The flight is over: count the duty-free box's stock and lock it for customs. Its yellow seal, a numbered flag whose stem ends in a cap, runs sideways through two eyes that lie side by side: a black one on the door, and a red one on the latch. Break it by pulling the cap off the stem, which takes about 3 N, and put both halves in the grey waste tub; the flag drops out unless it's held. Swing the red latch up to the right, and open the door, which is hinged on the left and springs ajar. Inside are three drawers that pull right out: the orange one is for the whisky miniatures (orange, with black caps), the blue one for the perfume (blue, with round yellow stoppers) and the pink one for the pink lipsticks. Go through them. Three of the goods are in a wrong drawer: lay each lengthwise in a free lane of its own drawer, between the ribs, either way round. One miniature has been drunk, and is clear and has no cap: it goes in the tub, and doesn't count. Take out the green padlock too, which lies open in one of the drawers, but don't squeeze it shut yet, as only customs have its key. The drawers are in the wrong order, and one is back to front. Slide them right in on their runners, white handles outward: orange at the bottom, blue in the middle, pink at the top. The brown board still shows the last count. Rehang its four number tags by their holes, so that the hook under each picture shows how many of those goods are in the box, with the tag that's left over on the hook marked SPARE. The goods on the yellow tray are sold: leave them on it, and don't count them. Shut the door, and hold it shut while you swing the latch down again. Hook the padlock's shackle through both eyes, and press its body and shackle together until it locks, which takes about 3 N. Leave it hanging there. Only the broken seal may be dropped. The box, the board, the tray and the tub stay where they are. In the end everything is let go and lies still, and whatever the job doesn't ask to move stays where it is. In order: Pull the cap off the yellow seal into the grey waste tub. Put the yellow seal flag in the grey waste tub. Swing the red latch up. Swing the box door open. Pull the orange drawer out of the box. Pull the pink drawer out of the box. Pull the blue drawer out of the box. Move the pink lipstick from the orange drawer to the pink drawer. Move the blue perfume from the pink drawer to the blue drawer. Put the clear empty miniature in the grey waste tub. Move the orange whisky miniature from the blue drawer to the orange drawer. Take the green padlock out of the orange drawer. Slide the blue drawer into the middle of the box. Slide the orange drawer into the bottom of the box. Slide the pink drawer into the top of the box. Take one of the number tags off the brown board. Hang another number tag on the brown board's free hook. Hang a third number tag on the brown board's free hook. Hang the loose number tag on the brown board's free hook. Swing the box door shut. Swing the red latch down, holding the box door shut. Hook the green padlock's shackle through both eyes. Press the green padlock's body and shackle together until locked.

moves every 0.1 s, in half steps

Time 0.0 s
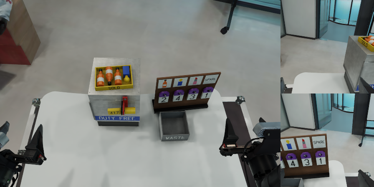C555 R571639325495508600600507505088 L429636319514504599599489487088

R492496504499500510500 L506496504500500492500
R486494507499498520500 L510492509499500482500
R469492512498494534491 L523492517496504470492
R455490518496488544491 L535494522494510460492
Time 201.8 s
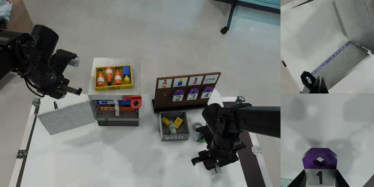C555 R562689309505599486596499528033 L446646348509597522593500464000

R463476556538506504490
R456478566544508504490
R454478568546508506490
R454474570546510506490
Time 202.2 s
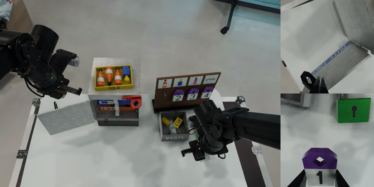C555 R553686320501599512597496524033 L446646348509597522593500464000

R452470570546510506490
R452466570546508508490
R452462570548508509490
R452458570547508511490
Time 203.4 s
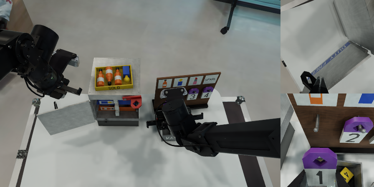C555 R527672351490563577599499513033 L446646348509597522593500464000

R485482517512502505490
R491484512508502502490
R495484510506502502490
R497484510
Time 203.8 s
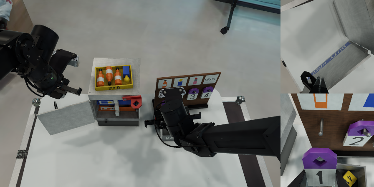C555 R526672352490562578599500513033 L446646348509597522593500464000

R497484510
R497484510
R500488506
R500492504
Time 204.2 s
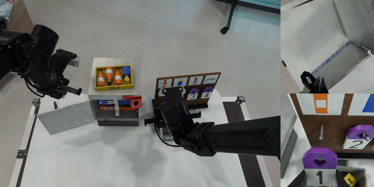C555 R525671353490561579599500513033 L446646348509597522593500464000

R500494502
R500496502
hold
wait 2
R498500508
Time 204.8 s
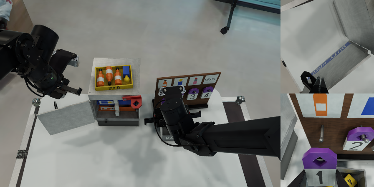C555 R525670353490560579599501512033 L446646348509597522593500464000

R495500516
R495504520
R497506518
R495508516
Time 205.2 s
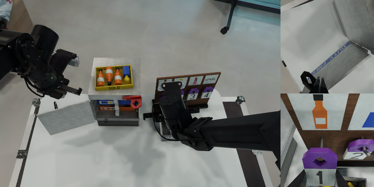C555 R525669357490559580599501511033 L446646348509597522593500464000

R495508514
R495512512
R495510512500496500490
R495508514504498500490
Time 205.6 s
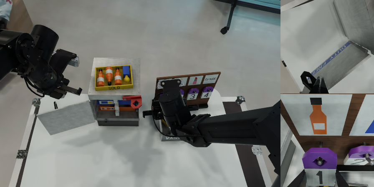C555 R525671360490559580599500512033 L446646348509597522593500464000

R495502516508498500490
R495498516514500503490
R495492516520500505490
R497492514524502505490
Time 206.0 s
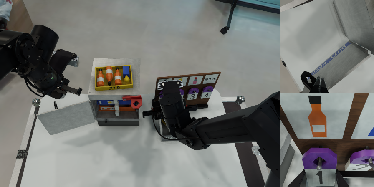C555 R524672362490553584599500512033 L446646348509597522593500464000

R497490514526502503490
R499490512526502503490
R499492510524500503490
R500494508524500503490
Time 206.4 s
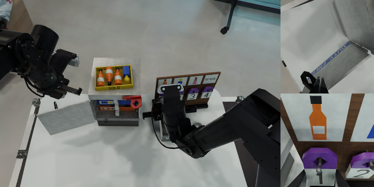C555 R524672363489541591599500512033 L446646348509597522593500464000

R500496508522502503490
R500502504516500501490
R500510500508500500490
R500510498
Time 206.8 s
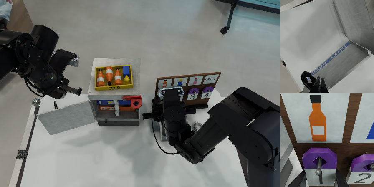C555 R524672364489533594599501511033 L446646348509597522593500464000

R498508496
R498504496
R498506496
R498506496
R498506496
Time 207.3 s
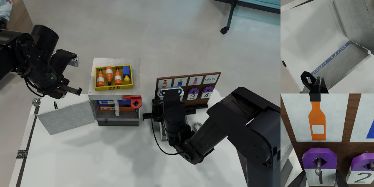C555 R524673364489532594599501511033 L446646348509597522593500464000

R498506496
R500504498
hold
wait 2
R498500500500498500514 L500508504502502500500
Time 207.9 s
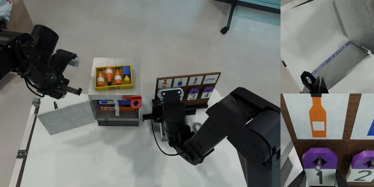C555 R524673364489533594599500511034 L446647348509597522593500463000

R500500500500498500514 L502516508
R505496486500500500511 L502530508
R510492470500504498500 L502542508
R510488462 L500544500
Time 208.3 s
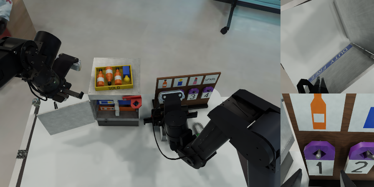C555 R525673360489533594599499512045 L446652348509597522593500463000

R510486462498506498500 L500538498500500500500
R496482458496510496500 L500520498
R483476451494514492500 L500506502
R465470440493516488500
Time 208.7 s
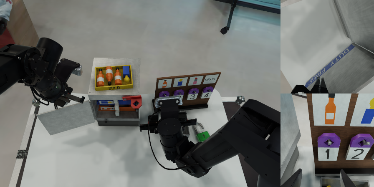C555 R522668351494535593600495508045 L446656348509597522593500463000

R457460438493518488500
R453454437497516488500
R455454439499516486500
R451450441505514484500
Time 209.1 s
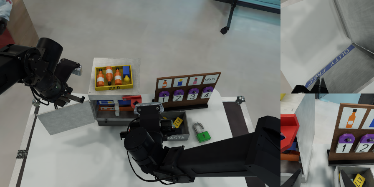C555 R509658340503536593599489501045 L446656348509597522593500463000

R447444443509512482500
R460446468509512486500
R473452489507512488500
R488458507506512494500
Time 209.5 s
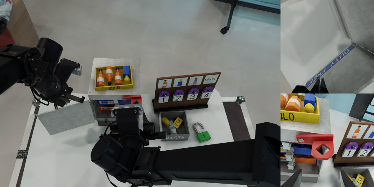C555 R499648335509531595599483496045 L446656348509597522593500463000

R493462514504510498500
R501478510504508498500
R508492504502506496500
R508498500
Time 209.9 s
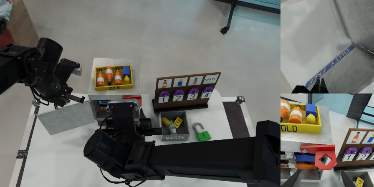C555 R498645336511530595598483493045 L446656348509597522593500463000

R508496502
R508494502
R506494502
R504496500
